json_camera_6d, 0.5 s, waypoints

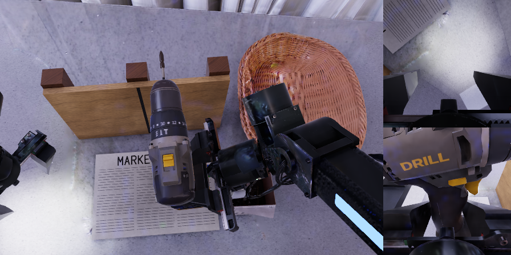R -28 89 492, -88 34 33, -14 -85 50, 44. L -294 112 571, -1 48 88, -52 75 -41, 83. Camera 709, 1 -42 -91
{"right": {"position": [-0.028, 0.089, 0.492], "rotation": [-0.448, -0.398, -0.800, -0.141, -0.852, 0.504], "gripper": 0.044}, "left": {"position": [-0.294, 0.112, 0.571], "rotation": [0.854, 0.460, -0.243, -0.520, 0.747, -0.414], "gripper": 0.083}}

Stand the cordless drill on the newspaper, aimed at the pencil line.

{"right": {"position": [-0.080, 0.143, 0.540], "rotation": [-0.368, -0.554, -0.747, -0.150, -0.758, 0.635], "gripper": 0.000}, "left": {"position": [-0.294, 0.112, 0.571], "rotation": [0.853, 0.460, -0.246, -0.522, 0.748, -0.410], "gripper": 0.084}}
